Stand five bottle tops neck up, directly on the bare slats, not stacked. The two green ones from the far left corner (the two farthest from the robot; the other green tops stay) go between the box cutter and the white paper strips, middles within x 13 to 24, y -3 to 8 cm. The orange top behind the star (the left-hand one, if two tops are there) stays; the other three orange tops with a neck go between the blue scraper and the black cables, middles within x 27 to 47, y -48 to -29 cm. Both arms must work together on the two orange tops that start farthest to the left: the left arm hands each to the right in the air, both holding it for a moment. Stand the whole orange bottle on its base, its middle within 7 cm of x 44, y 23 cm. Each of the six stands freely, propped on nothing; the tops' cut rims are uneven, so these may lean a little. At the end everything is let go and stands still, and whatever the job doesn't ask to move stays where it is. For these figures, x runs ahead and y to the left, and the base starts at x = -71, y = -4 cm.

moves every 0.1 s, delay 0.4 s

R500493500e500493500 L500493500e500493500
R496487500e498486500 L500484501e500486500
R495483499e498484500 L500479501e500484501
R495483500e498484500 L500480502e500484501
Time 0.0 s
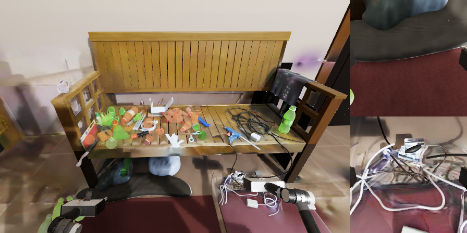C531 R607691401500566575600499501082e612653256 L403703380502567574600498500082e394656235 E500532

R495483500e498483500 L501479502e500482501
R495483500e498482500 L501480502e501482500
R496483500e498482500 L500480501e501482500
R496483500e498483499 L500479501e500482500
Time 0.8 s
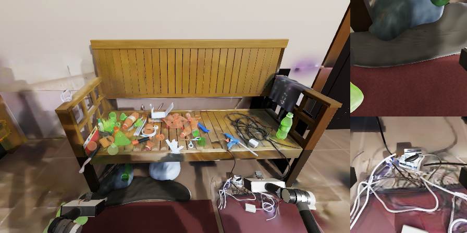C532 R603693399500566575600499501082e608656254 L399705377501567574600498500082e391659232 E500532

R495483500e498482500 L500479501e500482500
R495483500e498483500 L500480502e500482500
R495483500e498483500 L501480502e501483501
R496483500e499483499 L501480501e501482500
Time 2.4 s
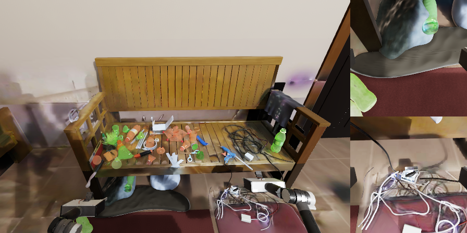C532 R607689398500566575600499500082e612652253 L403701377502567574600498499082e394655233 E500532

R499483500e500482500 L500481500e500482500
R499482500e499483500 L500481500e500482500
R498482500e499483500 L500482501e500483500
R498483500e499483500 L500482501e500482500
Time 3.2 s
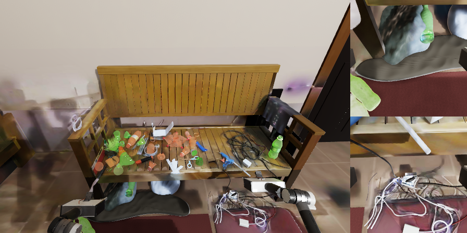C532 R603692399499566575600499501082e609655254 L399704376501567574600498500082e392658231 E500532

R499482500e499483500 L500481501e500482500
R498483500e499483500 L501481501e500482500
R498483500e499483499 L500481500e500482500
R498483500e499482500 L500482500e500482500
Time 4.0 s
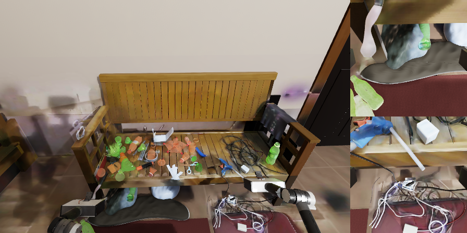C532 R604687396500566575600499501082e609651251 L400699375502567574600498500082e392653230 E500532

R498483500e499482500 L500482500e500482500
R498482500e499482500 L500482500e500482500
R498482500e499482500 L500481500e500482500
R498483500e500482500 L500482500e500482500
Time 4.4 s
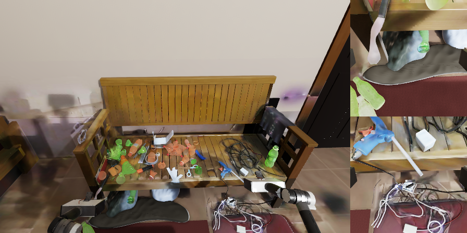C532 R600691398500566575600499501082e605654253 L396703376501567574600498500082e388657231 E500532

R499483500e500482500 L500482500e500482500
R499482500e499483500 L500482500e501483500
R498482500e499483500 L500482501e501483500
R498487500e499487500 L501486501e500486501
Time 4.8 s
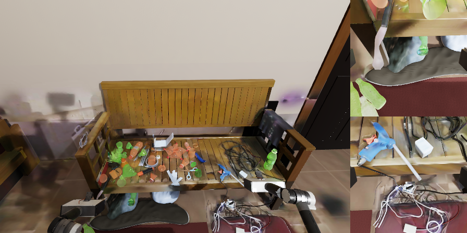C532 R599692401500566575600499501082e604656257 L395705380502567574600498500082e387659235 E500532

R498494500e499493500 L500493500e499493500
Re499496500 L500498500e500496500
Re499497499 Le501496500
Re499497499 Le501496500
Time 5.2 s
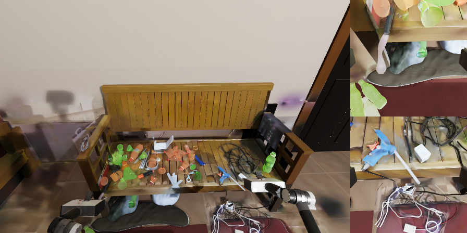C532 R605692400500566575600499501082e610656255 L401705378501567574600498500082e393659233 E500532

Re499497499 Le500496500
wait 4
E500627
E500627
E500580
E500520
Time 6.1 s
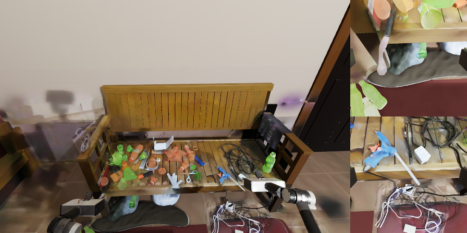C532 R603692402500566575600499501082e608656257 L399704380501567574600498500082e391659235 E500538

hold
hold
R496500494 L505498497498498500500
R492501489499500500500 L510496493497497500500
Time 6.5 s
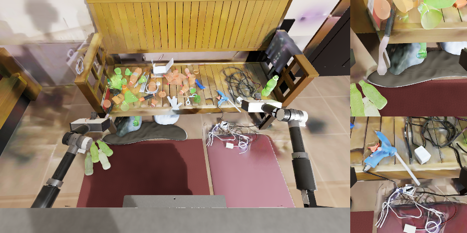C558 R608691394501566575600499499082e611655249 L404703376503567574600498498082e394658231 E500557

R485503479497501500500 L519493488494495500500
R480503472497501500500 L525492483491493500500
R472505462497501501500 L529490483492492500500
R468506455496501501500 L527490484492492500500
R464508451495501501500 L521493488494495499500e505499507
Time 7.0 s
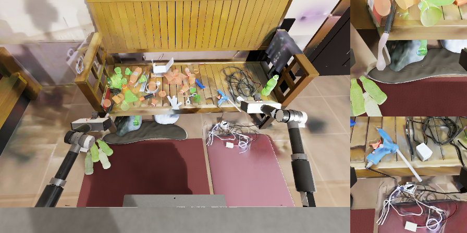C559 R606691390502567574600499499082e610656246 L406702373499570571600499502082e399658231 E500557

R463507450495501500500 L514494494497497499500e487501507
R464507452495501500500 L504497497
R466507454495501501500 L502498500
R471505461496501501500
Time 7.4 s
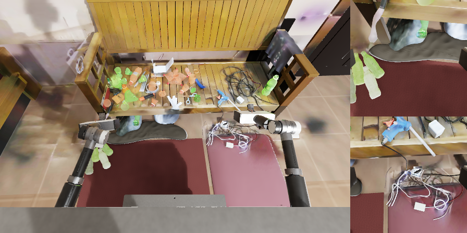C559 R594693373503571570600499497082e602657233 L417699365491579560599500514082e414658232 E500557

R476504468497501501500 Le482500504
R484503478 Le479500504
R490502486498500500500 L499499501
R495501493
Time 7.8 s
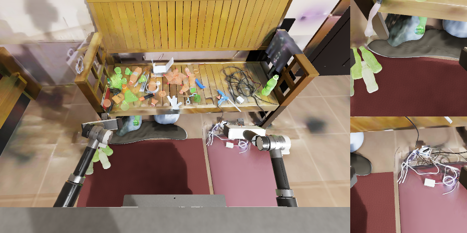C559 R578697352504576564600499495082e591657218 L419698364490580559599501516082e410658234 E500557

R498499499
hold
hold
hold
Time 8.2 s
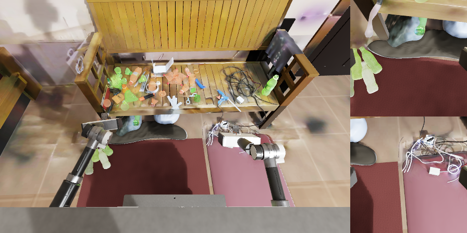C559 R573698345504578562600499495082e587656212 L419698364490580559599501516082e407658235 E500557

hold
hold
B505499501
B510498501
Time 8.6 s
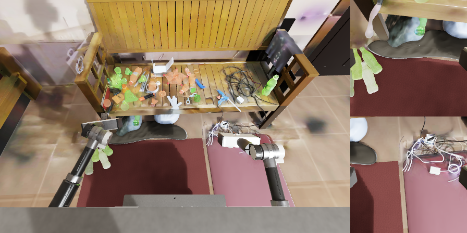C559 R573698345504578562600500495082e587656212 L419698364490580559599501516082e406658235 E500557

B515497501
B518496501
B519495502
B519495502
B519495502
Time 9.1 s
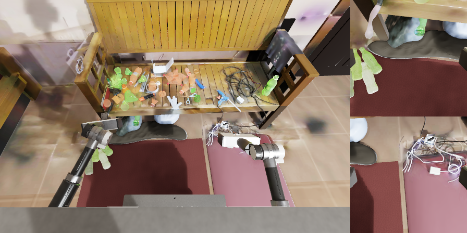C559 R573698346504578562600500495082e587656213 L419698365490580559599501516082e406658236 E500557

B519495502
B519495502
B519495502
B519495502
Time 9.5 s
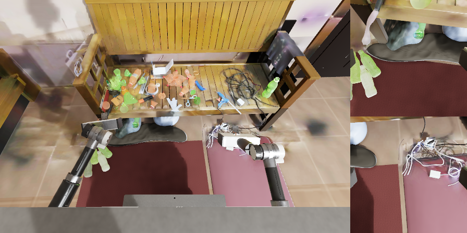C557 R569691348503578562600500496082e584648215 L415691365489580559599501517082e403651236 E500557

B519495502
B519495502
B519495501
B519495501
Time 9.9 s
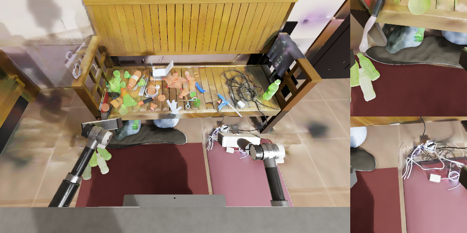C557 R569691345503578562600500496082e585649212 L416691363489580559599501517082e404651234 E500557

B519495502
B519495502
B519495502
B519495502
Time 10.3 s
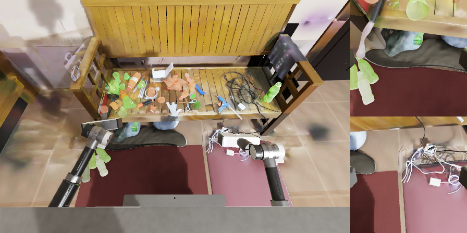C557 R573693350504578562600500494082e587651217 L419693369490580559599501516082e406654240 E500557

B518495502
B518495502
B518495502
B519495502
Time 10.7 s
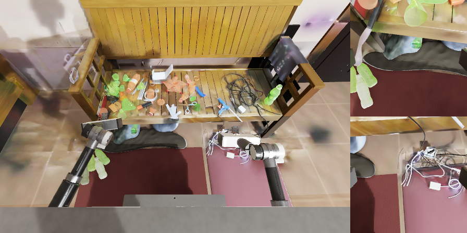C558 R572692343503578562600500495082e587650210 L419692361490580559599501516082e406653232 E500557

B519494502
B519494502
B519494502
B519495502
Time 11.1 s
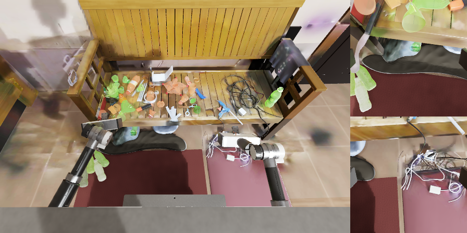C557 R569691347503578562600500496082e585649214 L415691363489580559598501517082e405651234 E500557

B519495502
B519495502
B519495502
B519495502
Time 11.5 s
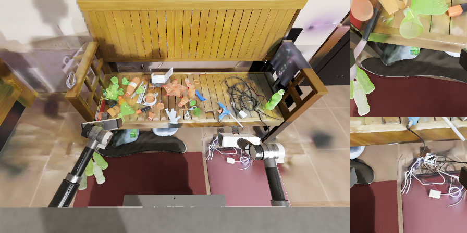C557 R566691348503578562600500496082e582648215 L413691365489580559599501517082e401651236 E500557

B519495501
B519495502
B519495502
B519495502
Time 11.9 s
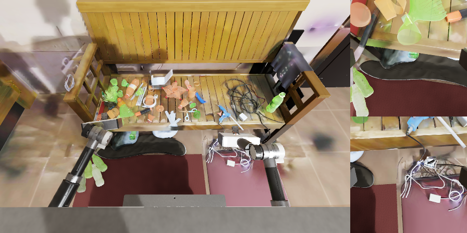C557 R568690349503578562600500496082e584648216 L415690365489580559599501517082e403651236 E500557

B519495502
B519495502
B519495502
B519495502
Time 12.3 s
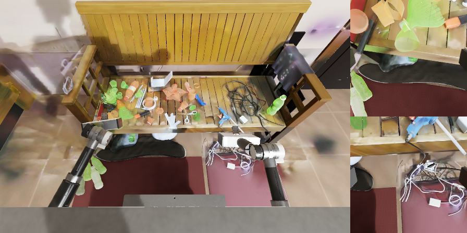C557 R571691348503578562600500496082e587649216 L417691365489580559598501517082e407652236 E500557

B519495502
B519495502
B519495502
B519495502
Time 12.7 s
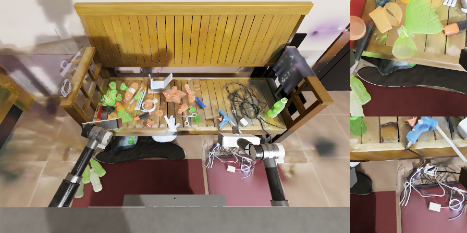C556 R568687354504578562600500495082e582645221 L415687373490580559599501516082e402648244 E500557

B519494502
B519494502
B519494502
B519495501
